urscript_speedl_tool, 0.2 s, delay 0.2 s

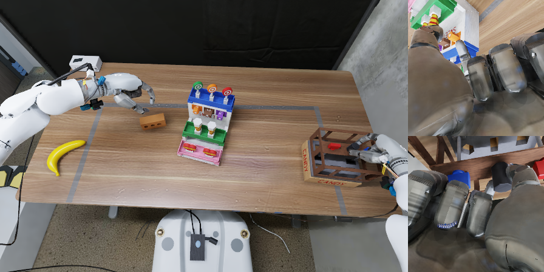R 507 664 303, -20 94 27, -79 1 -61, 22, tips -60 -149 228, -59 -179 229, -28 -145 132, -7 -147 129, 13 -153 122. L -185 614 436, 32 94 -11, 33 -1 94, 24, tips -66 150 217, -66 183 218, -33 152 123, -12 153 120, 8 159 113. Camera 848, 0 89 46, 100 0 0

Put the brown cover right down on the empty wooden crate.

speedl(in_tool([0.008, -0.004, 0.021, 0.00, 0.00, 0.00]), a=5) # right
rq_move(236) # right
set_thumb([0.000, 0.000, 0.000]) # right
set_index([0.000, 0.000, 0.000]) # right
set_middle([0.000, 0.000, 0.000]) # right
set_ring([0.000, 0.000, 0.000]) # right
set_little([0.000, 0.000, 0.000]) # right
speedl(in_tool([0.000, 0.000, 0.000, 0.00, 0.00, 0.00]), a=5) # left
rq_move(184) # left
set_thumb([0.000, 0.000, 0.000]) # left
set_index([0.000, 0.000, 0.000]) # left
set_middle([0.000, 0.000, 0.000]) # left
set_ring([0.000, 0.000, 0.000]) # left
set_little([0.000, 0.000, 0.000]) # left
